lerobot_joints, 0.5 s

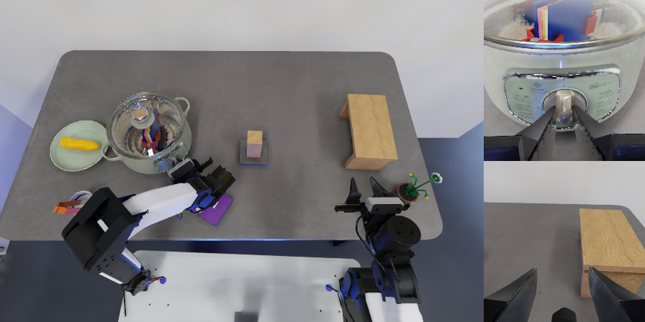R joints 3 18 21 -15 0 0, 249 -288 201, 96 3 -26, 4 -100 1, 44. L joints -43 98 48 -25 -68 -74, 326 218 92, 69 62 -38, 67 -75 -1, 15. Camera -2 10 855, 41 1 -91, 4 -100 0
{"right_j1.pos": 2.6, "right_j2.pos": 18.2, "right_j3.pos": 20.8, "right_j4.pos": -15.2, "right_j5.pos": 0.2, "right_j6.pos": -0.2, "right_grip.pos": 50, "left_j1.pos": -43.2, "left_j2.pos": 97.6, "left_j3.pos": 48.3, "left_j4.pos": -24.9, "left_j5.pos": -68.4, "left_j6.pos": -73.9, "left_grip.pos": 17}

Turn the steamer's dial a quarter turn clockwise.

{"right_j1.pos": 2.6, "right_j2.pos": 18.2, "right_j3.pos": 20.8, "right_j4.pos": -15.2, "right_j5.pos": 0.2, "right_j6.pos": -0.2, "right_grip.pos": 50, "left_j1.pos": -42.7, "left_j2.pos": 98.1, "left_j3.pos": 49.1, "left_j4.pos": -26.3, "left_j5.pos": -67.7, "left_j6.pos": -53.0, "left_grip.pos": 0}
